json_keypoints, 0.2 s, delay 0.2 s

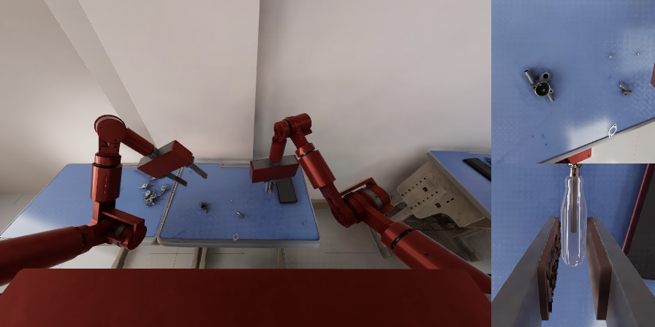R 495 -99 52, 1 1 -100, 19 -98 -1, 14. L 490 195 127, 8 -50 -86, 0 -87 50, 94. Base. Head 0 48. Camera 111 -2 637, 67 0 -74, 0 -100 0
{"right": {"points": [493.7, -99.8, 171.6, 491.2, -82.2, 51.7, 497.8, -115.4, 51.5]}, "left": {"points": [481.2, 254.2, 230.3, 490.6, 145.3, 154.9, 490.3, 244.1, 98.2]}, "base": [0.0, 0.0, 0.000], "head": [0.000, 0.835]}

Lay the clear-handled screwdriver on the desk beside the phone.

{"right": {"points": [501.7, -106.2, 169.7, 501.3, -91.8, 49.7, 502.7, -120.0, 49.7]}, "left": {"points": [481.1, 254.1, 230.2, 490.2, 145.1, 154.8, 490.1, 243.9, 98.1]}, "base": [-0.2, 0.3, 0.000]}
